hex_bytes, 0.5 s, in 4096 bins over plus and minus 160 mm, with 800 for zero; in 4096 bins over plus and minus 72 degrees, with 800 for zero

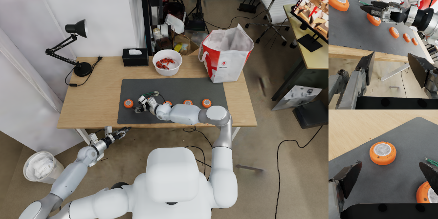R -209 1196 756, -67 53 52, 61 0 79, 88. L -244 1151 547, 62 34 71, 69 -66 -29, 52. Camera 1262, -1 86 51, 100 1 0

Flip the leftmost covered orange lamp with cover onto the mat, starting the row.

7B57A98B58108237F121D8008008008008008007D1
